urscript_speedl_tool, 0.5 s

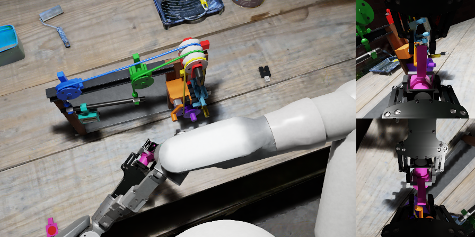R -57 823 250, -24 92 32, -79 -37 48, 23. L -86 884 252, 57 -14 81, 79 37 -49, 44. Camera 1067, 0 92 39, 100 0 0

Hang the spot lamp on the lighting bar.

speedl(in_tool([0.000, 0.000, -0.037, -0.01, 0.00, -0.01]), a=5) # right
rq_move(167) # right
speedl(in_tool([0.001, 0.000, 0.000, 0.00, 0.00, 0.00]), a=5) # left
rq_move(255) # left
